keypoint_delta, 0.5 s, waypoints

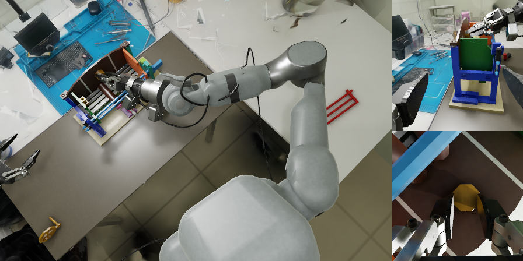R -299 896 426, -86 29 41, -48 -72 -50, 28. L -482 861 198, 53 17 83, 84 0 -54, 80. Camera 1074, 0 96 26, 100 0 0

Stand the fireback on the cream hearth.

R500503500507512507493491493 L500500500504500498496500502
